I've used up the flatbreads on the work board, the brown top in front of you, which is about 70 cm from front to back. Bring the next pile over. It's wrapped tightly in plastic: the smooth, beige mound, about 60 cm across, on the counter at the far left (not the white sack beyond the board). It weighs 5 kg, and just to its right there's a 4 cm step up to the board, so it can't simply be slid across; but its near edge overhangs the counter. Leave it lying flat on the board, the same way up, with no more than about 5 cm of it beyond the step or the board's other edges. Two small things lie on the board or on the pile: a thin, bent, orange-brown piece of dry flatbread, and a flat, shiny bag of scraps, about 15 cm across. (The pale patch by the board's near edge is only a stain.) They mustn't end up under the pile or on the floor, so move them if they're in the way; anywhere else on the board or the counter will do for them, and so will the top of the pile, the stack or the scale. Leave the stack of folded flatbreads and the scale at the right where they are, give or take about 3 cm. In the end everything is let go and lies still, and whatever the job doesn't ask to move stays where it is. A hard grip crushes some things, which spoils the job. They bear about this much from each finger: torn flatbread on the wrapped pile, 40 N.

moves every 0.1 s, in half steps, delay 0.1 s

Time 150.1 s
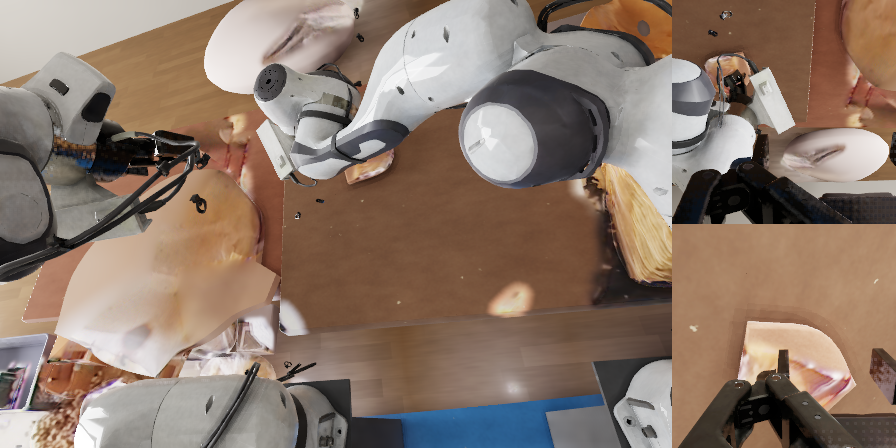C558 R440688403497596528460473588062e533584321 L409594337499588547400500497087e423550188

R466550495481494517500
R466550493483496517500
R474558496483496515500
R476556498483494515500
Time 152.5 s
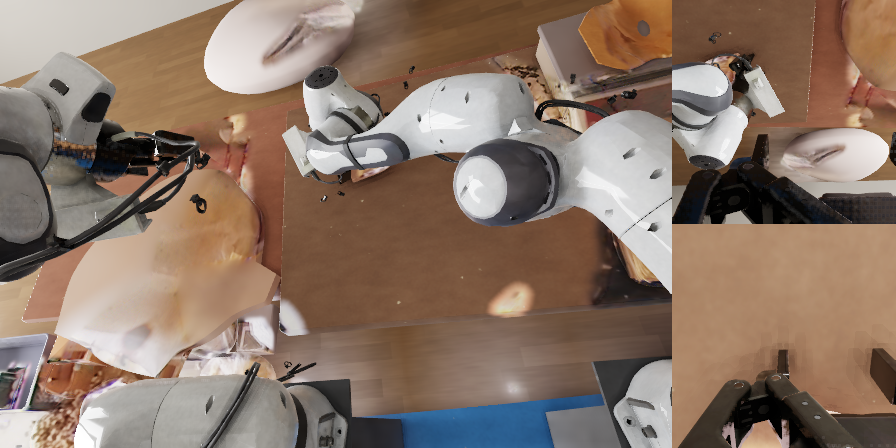C558 R436712405478598503458488590062e531615321 L409594337499588547400500497087e423550188

hold
R514494501501500488500
R526492504502500478500
R539492513502502478500
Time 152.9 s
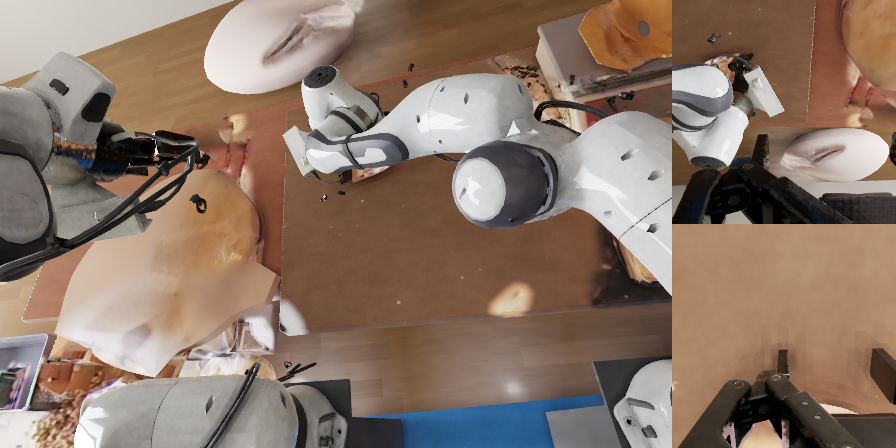C558 R438712405483599503457490590062e530616321 L409594337499588547400500497087e423550188

R544498523501502486500
R560504533501502488500
R558498530501500486500
R552496524503500492500
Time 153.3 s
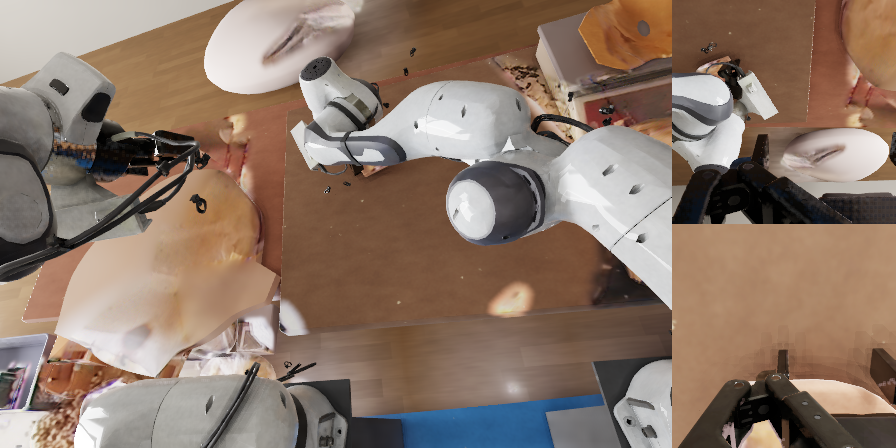C558 R449711409495600504457495590062e529618319 L409594337499588547400500497087e423550188

R558498528
R558500526
R560498527
R545500519
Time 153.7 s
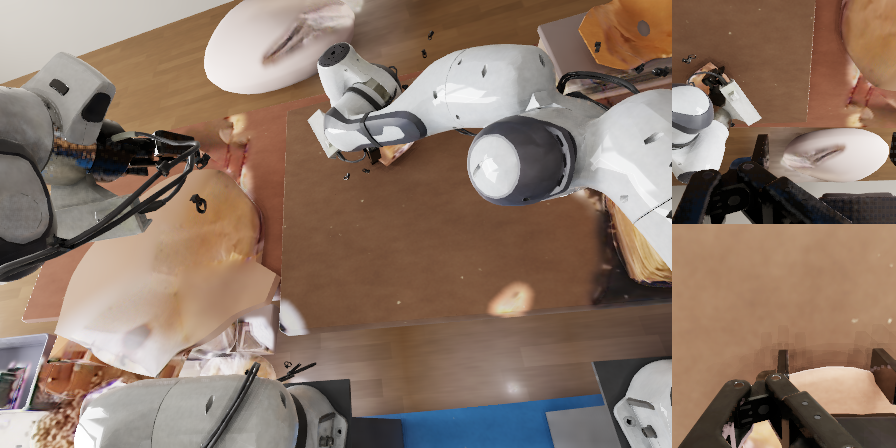C558 R461711415497600504457495590062e537610326 L409594337499588547400500497087e423550188

R543502519
R548500524 L479514484499496492500
R544498521 L458528469497490486500
R546498522 L447536458497490482500
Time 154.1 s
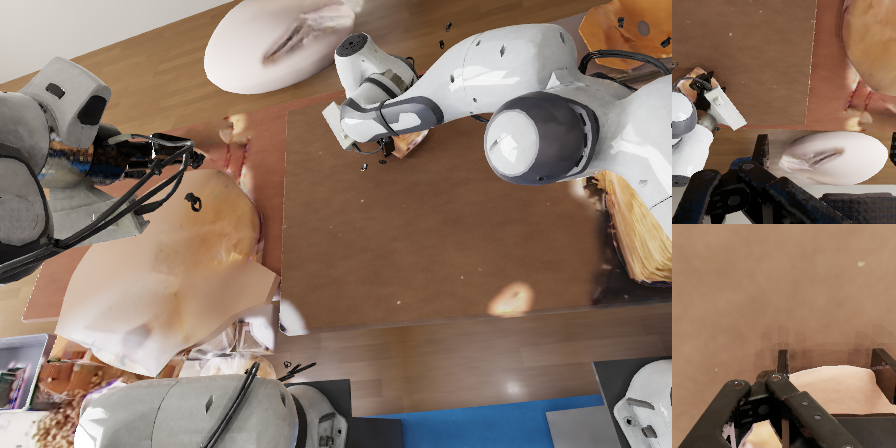C558 R470711420497600504457495590062e543606329 L406596335501589546400504494087e423550187

R533498515 L470522472499496490500
R533500515 L472522476499496488500
R539500517 L462528471497490484500
R556498526 L449538460497488482500
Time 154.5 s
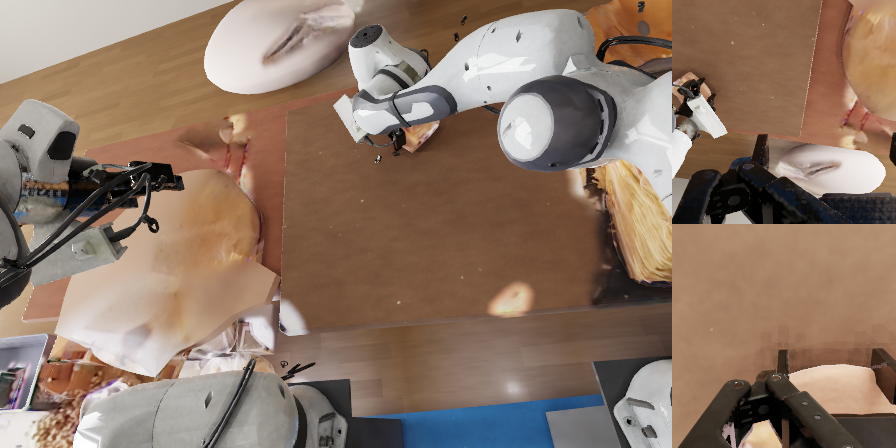C558 R477711423497600504457495590062e547604331 L398602329508589545402515488087e425554184

R537498517e514486505 L470522474499494490500
R527498512e508488503 L474522476499496490500
R533498517 L464528471497492484500
R554500526 L449536462497490482500
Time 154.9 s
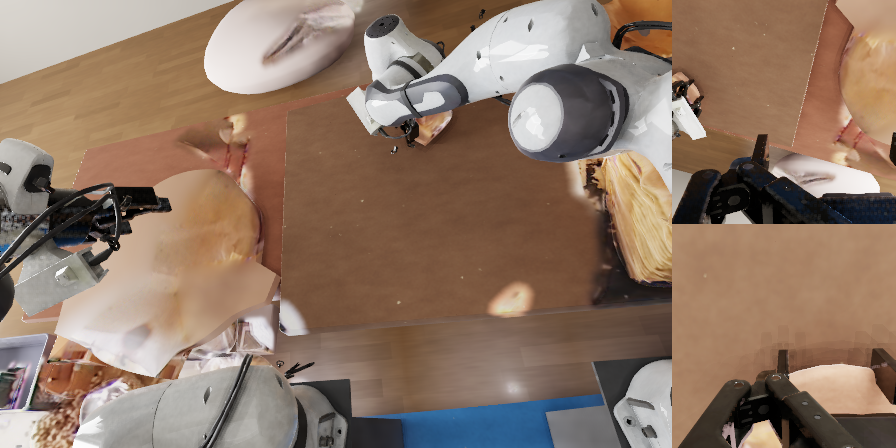C558 R485711427497600505457495590062e551602332 L391608323514589544405525481087e428556183

R562500529 L449536462497490484500
R550500524 L453536464495490482500
R544498521 L454536466495490482500
R550498524 L454534466495490482500
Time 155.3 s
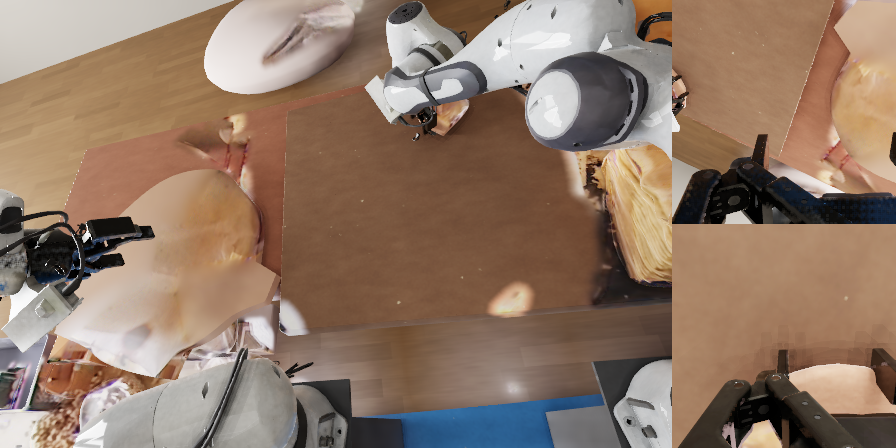C558 R497711433497600505457495590062e556602334 L381615315523587544411537473087e430554184

R556498526 L454536466497490482500e483484511
R550498524 L454534468497492482500e479486510
R548500524 L456536469497490482500
R552500526 L456538469495490482500
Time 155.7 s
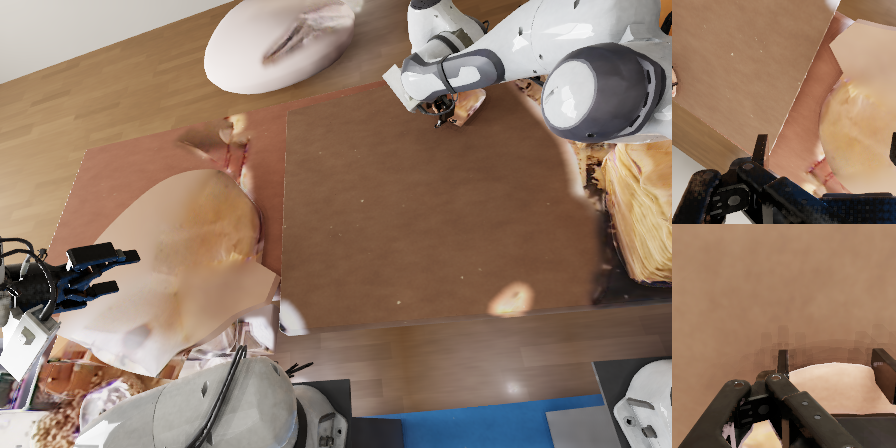C558 R508711438497600505457494590062e561602335 L372623308532584544420549465087e427551187

R550500524 L460534471497492484500
R552500526 L460532471497490482500
R552500526 L458536471496488478500
R548500524 L462534473497492482500
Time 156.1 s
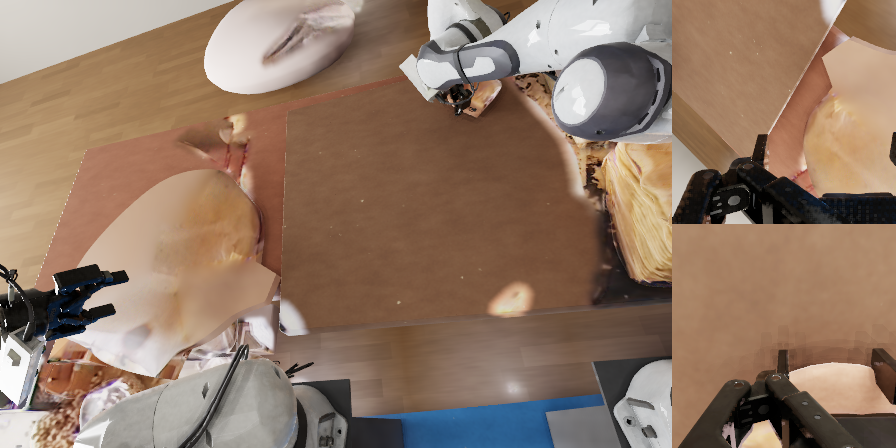C558 R519711443497600505457494590062e564605336 L363630301539580545431558457087e422547190

R535500517 L462532477497492482500
R521498512 L460536473496488480500
R515498509 L462534473497490482500
R521498512502500500500 L464532477497492482500
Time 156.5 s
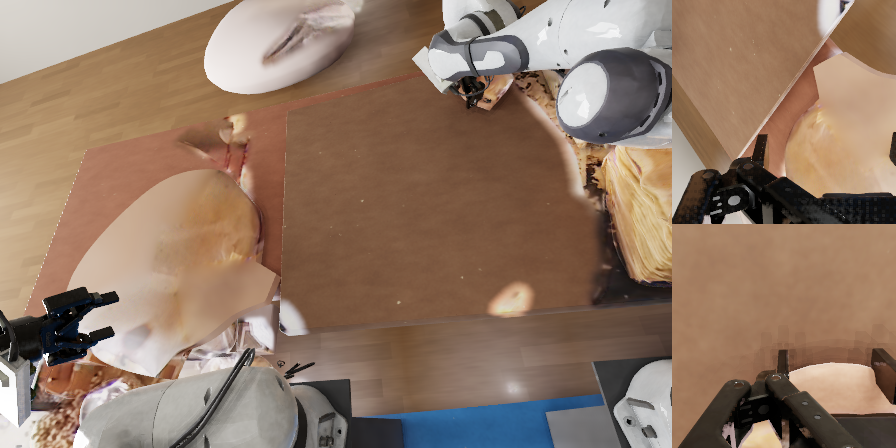C558 R526711446497600505457494590062e566608336 L355638295546575547443566450087e413543195

R525500512 L462538473498488478500
R523500512 L466534475497490484500
R498488500 L465532479497492482500
R475474490 L464536475496488478500
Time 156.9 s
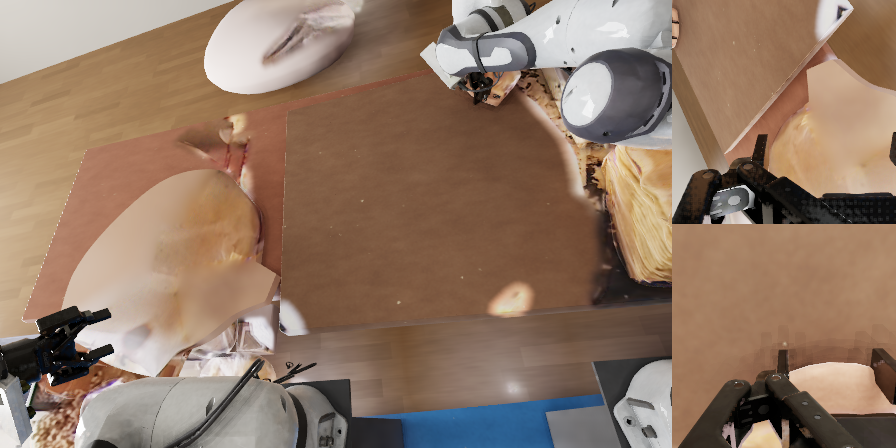C558 R530711448497600505457494590062e567608336 L349645290552570549457571445087e403543199

R475472488 L466532477499492482500
R481460489 L471528482499492486500
R481452487 L471532480495490482500
R473444486 L470536478497490482500
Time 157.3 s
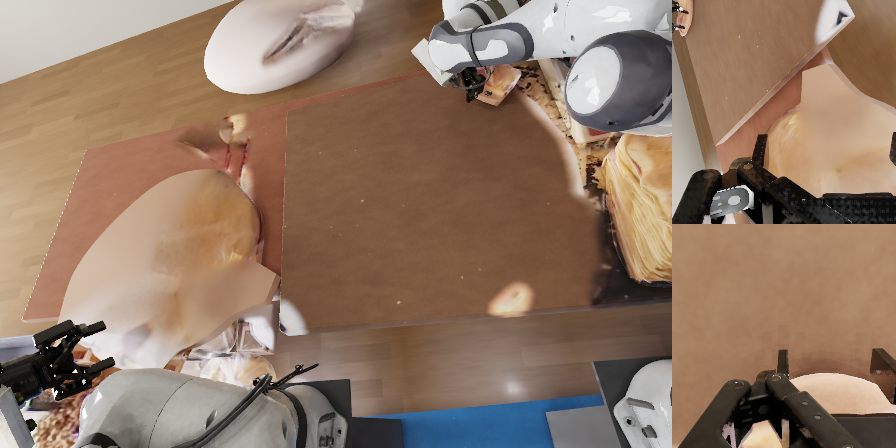C558 R525704446497600505457494590062e568601336 L342652285557564552471575440087e394546200

R468462468499498510526 L471532484499492482500
R464486451498496520526 L473530482497490484500
R462490441500496524524 L472532478497490482500
R477486462499498514514 L481520489497494488500
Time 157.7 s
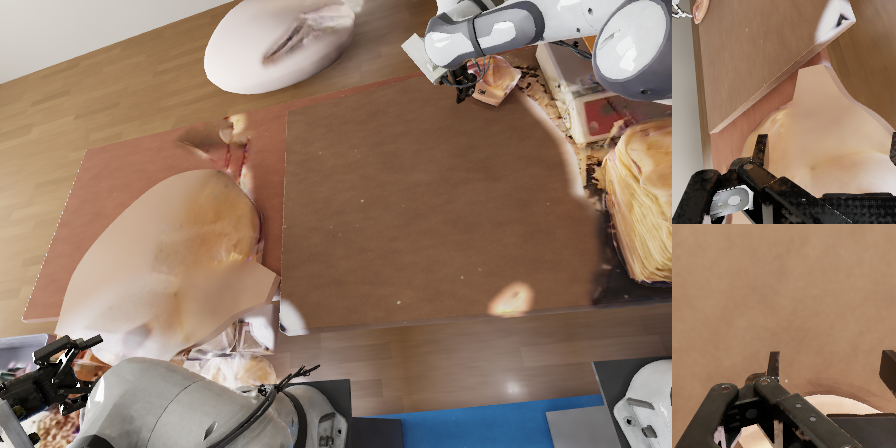C558 R517697439488599505456490589078e572590336 L337659281561557556486577437087e385553199

R469486462499498514506 L481522489497496488460
R459488457498498520500 L479524484495492486460
R456484441500496524500 L473534480497490482460
R481486462501498516500 L483524491501494488460
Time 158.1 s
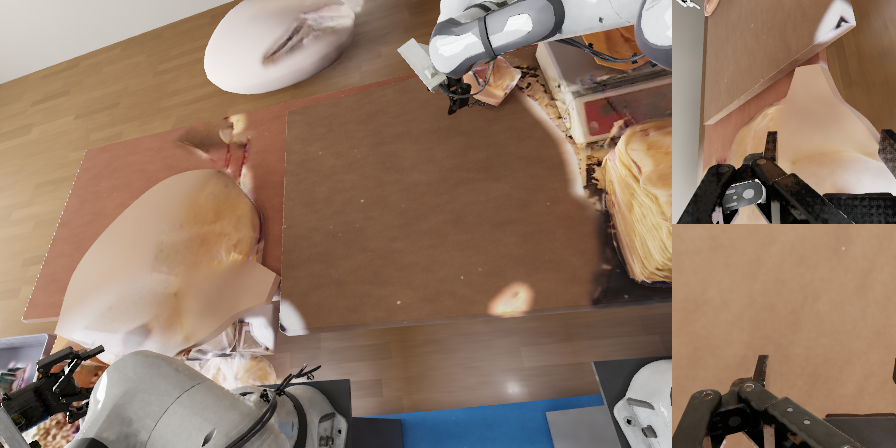C558 R509695430475597504456485589088e579583334 L333664278563552558498576435070e380559198

R475488462501498516500 L483520489499494490460
R457488455498496520500 L479522484495492486460
R450484442500496526500 L475532482497490482460
R477486464501500516500 L483524493501494488462
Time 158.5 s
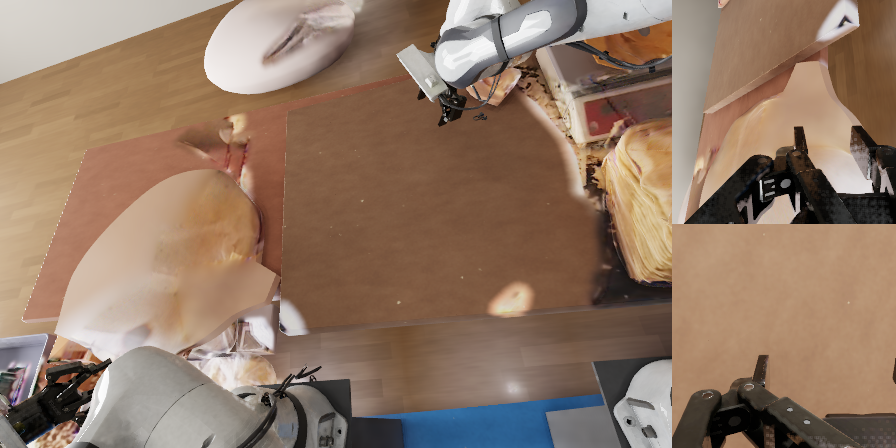C558 R501692421462592502456479588088e586579333 L329670275564546561510574434033e375566197

R477488464501500516500 L485520493499494490471
R459486455500498520500 L483522487495492486480
R448484444500498526500 L475532482497490482490
R477492466501500516500 L485524493501494488500
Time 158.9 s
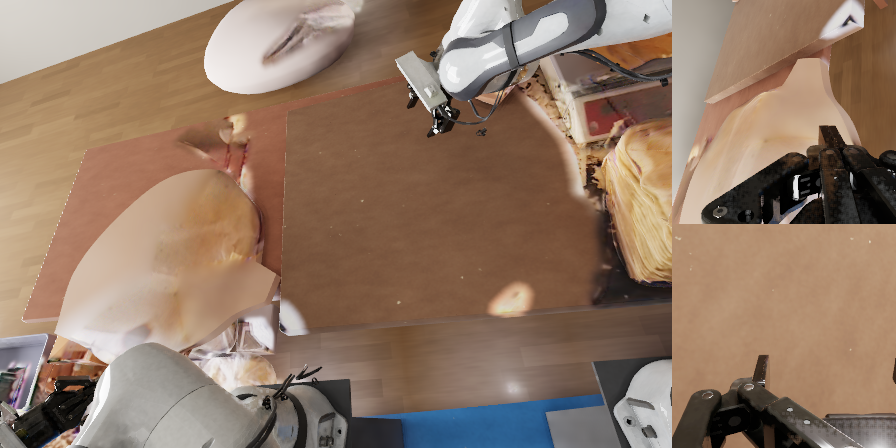C558 R494689413449586502459473587088e592579332 L326675273565541564521571433000e371573196

R474488468503500516500 L485520493499494488500
R459484457502498520500 L483520489495492486500
R446484442502498526500 L477532486497490482500
R474494468503500516500 L486524493501494488500
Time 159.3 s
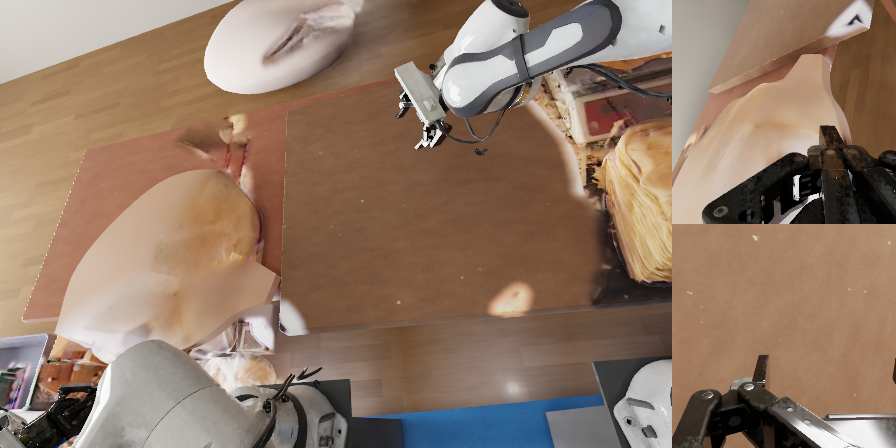C558 R486687404438578503462467587088e597581331 L322680271565535568533567434000e368581196

R474490470503502514500 L486520493501494488500
R459484459505502518500 L485520489497492486500
R444484444506500525500 L481532489497490482500
R473496466505500516500 L488524495499492488500
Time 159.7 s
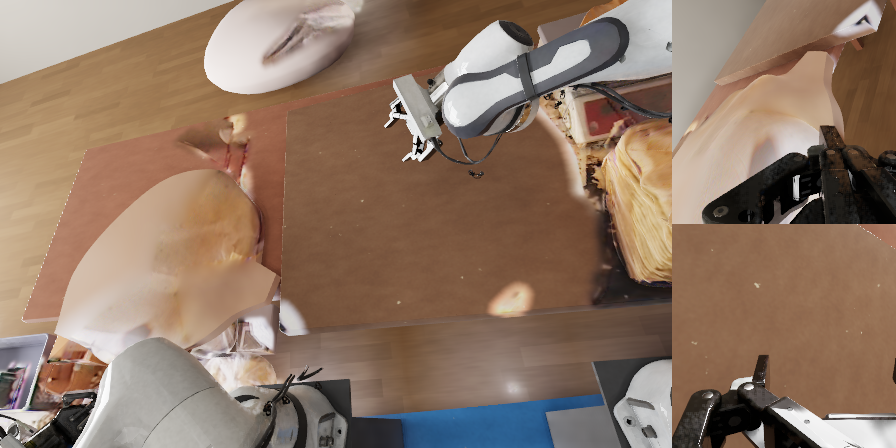C558 R478684396428569505468460586088e601585331 L320686269564529571544563435000e365588197

R472492470505502514500 L486520495499494490500
R461486463509502519500 L485520491497492486500
R442486443510502523500 L483532489497490482500
R468498468507502515500 L490526495499492488500
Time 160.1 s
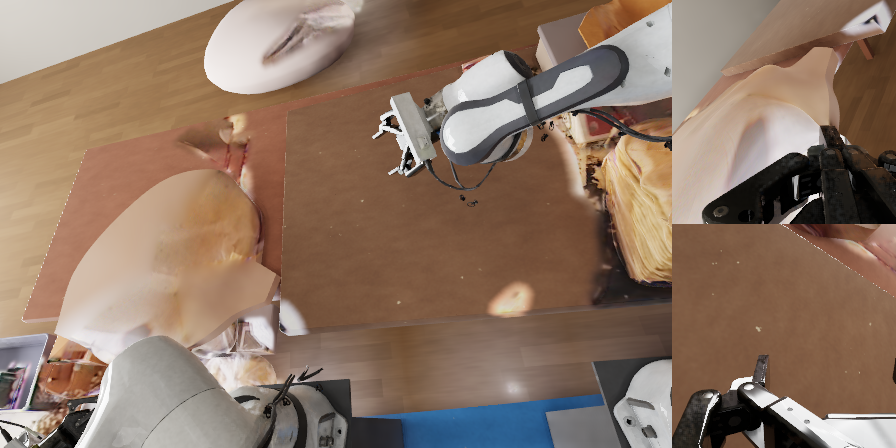C558 R469683388419559508474452584088e603592332 L317691267562524575554556437000e363595197

R470494474509502513500 L488520495499494488500
R458488467513502515500 L486518493497492486500
R440492447515502519500 L485532491497490482500
R462500469509502513500 L492524495499492488500
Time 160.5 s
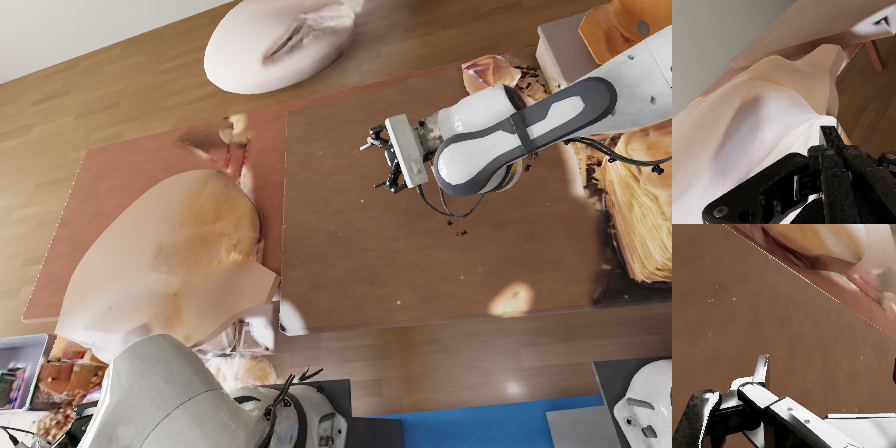C558 R461681380414548513481444580088e602599333 L315697266560519578563549440000e361602199

R467496479513502509500 L488520495499492488500
R460492475521500510500 L486524493497490484500
R445498460521502514500 L486534493499490482500
R439506463527502512500 L488542495498488480500
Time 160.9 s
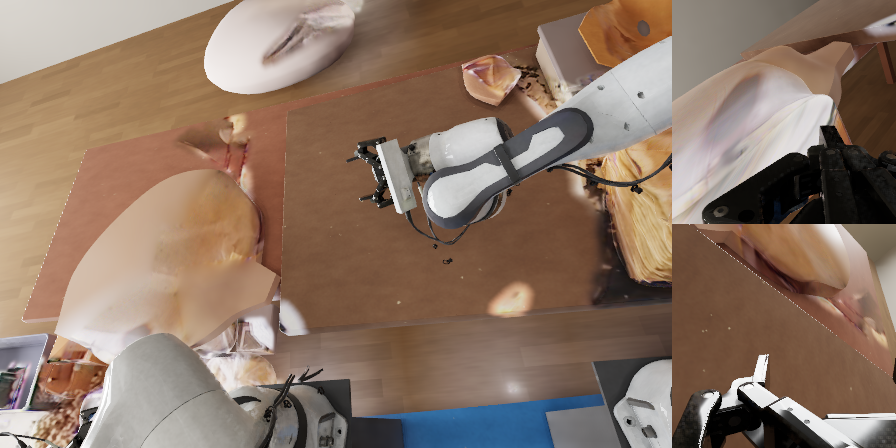C558 R452680374410539519486433573088e595606335 L313702265556514582572540444000e361610200

R444504474533502509500 L484542495496486476500
R465500483520502506500 L488526495497490484500
R463504487522500504500 L492532495499490484500
R466506495530496500500 L488538495496488478500e496540522
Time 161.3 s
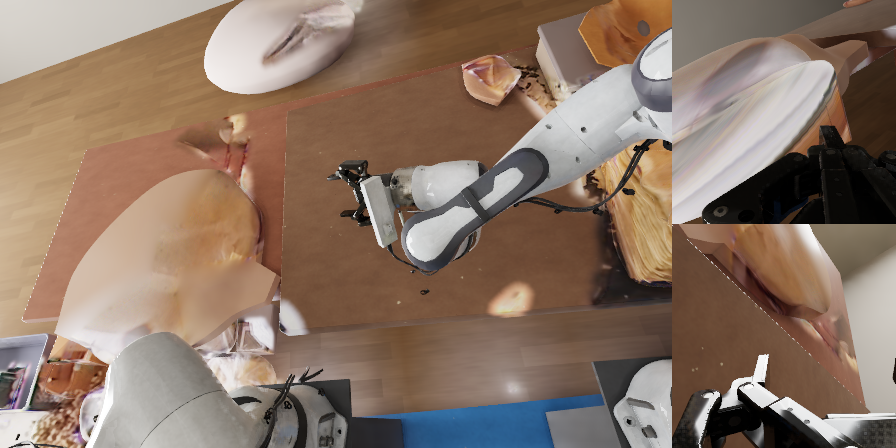C558 R441682368408530526491420559088e583614336 L312710264550508586582528450000e361621202

R473506492520498502500 L490530497499490484500e494532522
R473508492518498499500 L494528502499492486500
R478502502524498498500 L492524499495492484500
R472504500520498500500 L492530493497488484500
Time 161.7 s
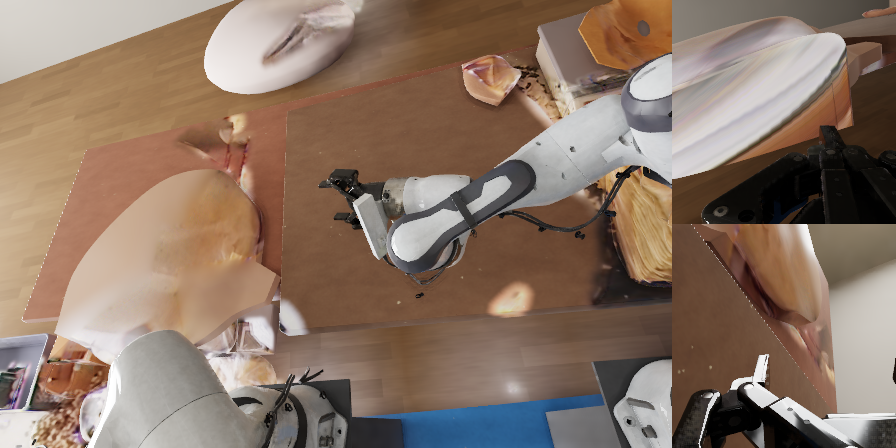C558 R436683367408526529489411544088e581624334 L310717264545504589588515455000e361627205

R484508497512498501500 L498520498501492492500
R490502503510498499500 L496512500498496494500
R490500503512498499500 L494508500497496492500
R486504501512498499500 L496514500499494492500
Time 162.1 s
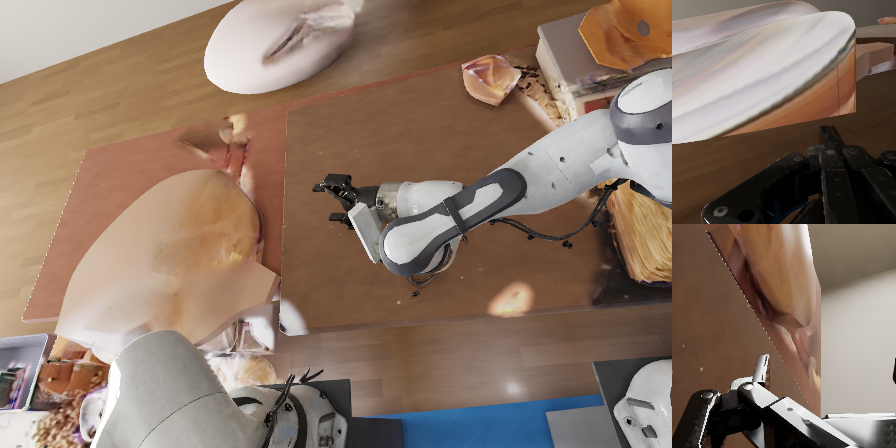C558 R432684367407524529487407534088e578629333 L310721264540502592591508460000e362632206

R488504501510498501500 L500518502501494492500
R490502501510498501500 L496516500499496492500
R490502501510498501500 L494512500498496494500
R490504501508500501500 L496508500498496494500
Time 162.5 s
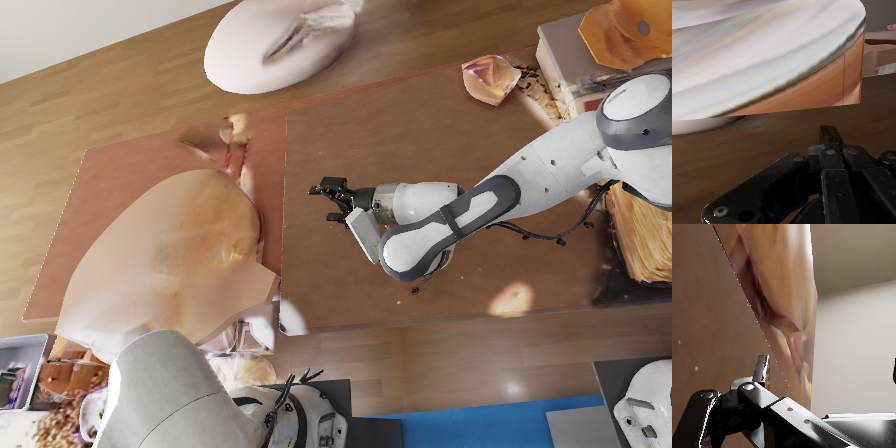C558 R430686367407522528485405527088e575629333 L310724264537500593593502463000e363635207

R494500502 L500504500
hold
R502496498
R502496498
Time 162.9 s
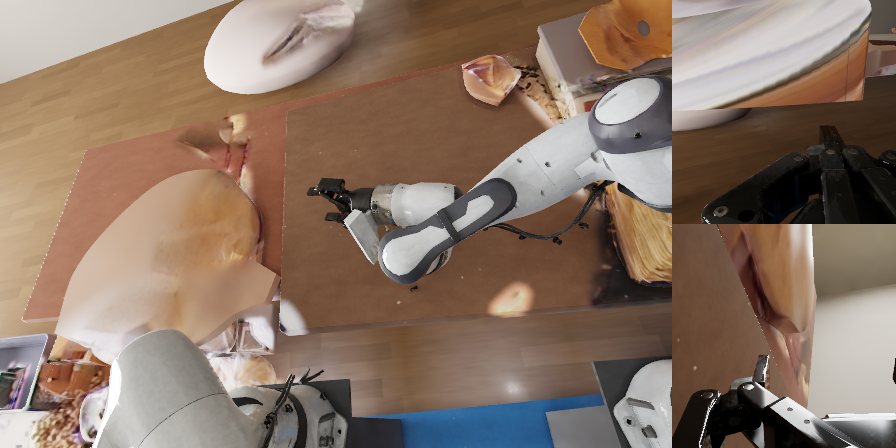C558 R429686368407522528485404525088e574629333 L310725264535500594594499465000e363635208

R500496498
hold
hold
hold
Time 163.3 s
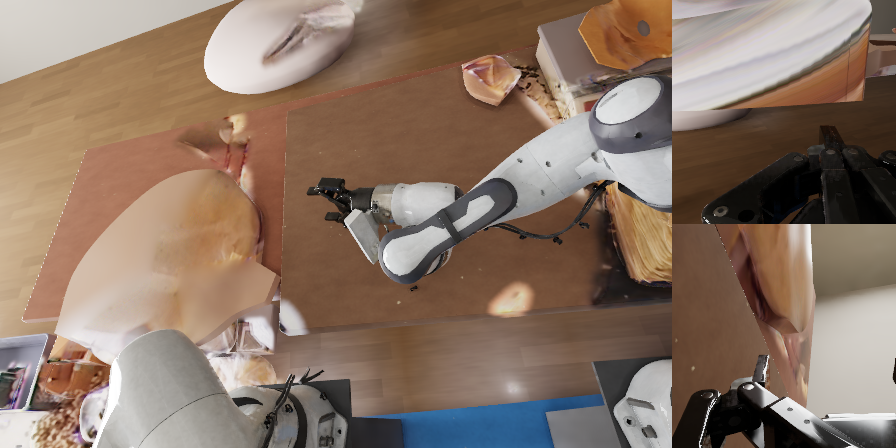C558 R429686367407522528485404524088e574629333 L309725264535500594594499465000e363635208

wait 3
R500500500500500500500 L508514521
L519530542
L526538556
L524532554500500502500
L520516550
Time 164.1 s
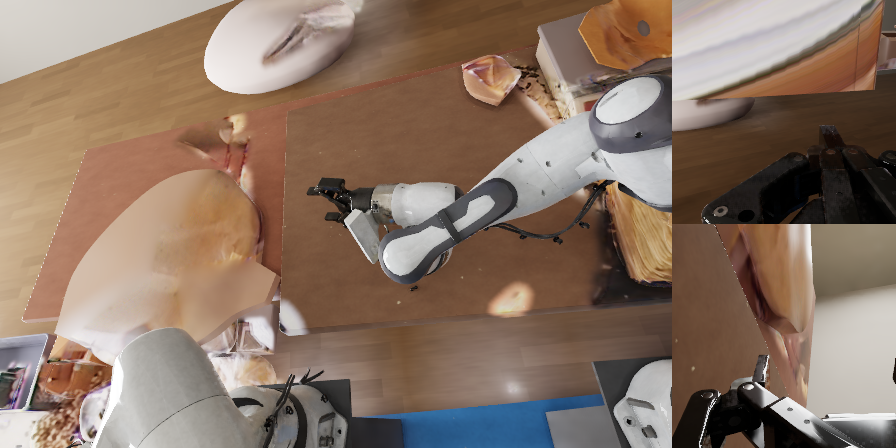C558 R429686367407522528485404524088e574629333 L313731272536500593593500464000e361636210

L522504552
L520498558
L520498558
L512488533
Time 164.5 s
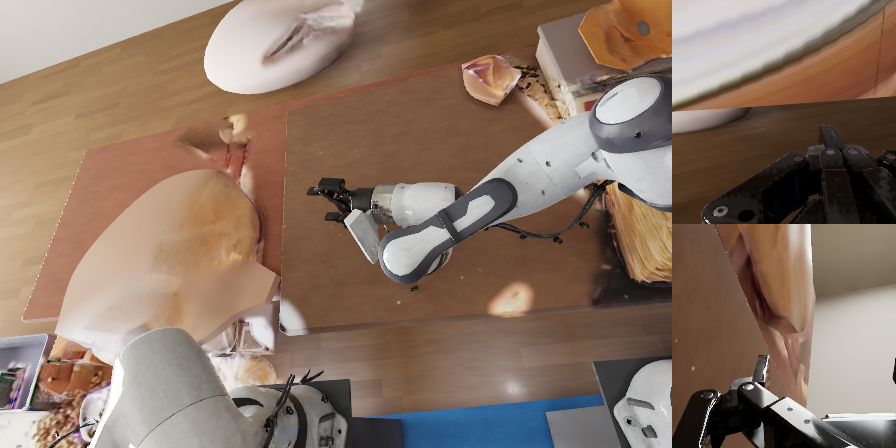C558 R429686367407522528485404524088e574629333 L318732284535499594594500465000e360632210

L503478510
L497470492
L500472496
L504478506
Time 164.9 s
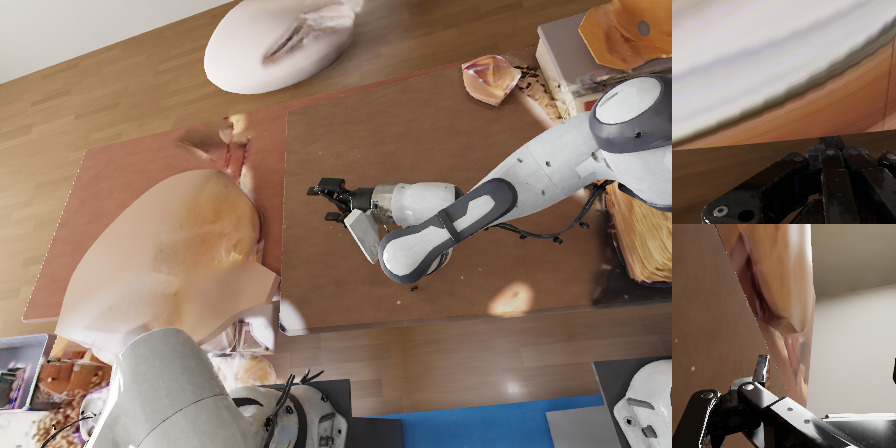C558 R429686367407522528485404524088e574629333 L319727286535500594594500465000e359627208

L502480506
L498478506
L497468508
L499456512e505476482
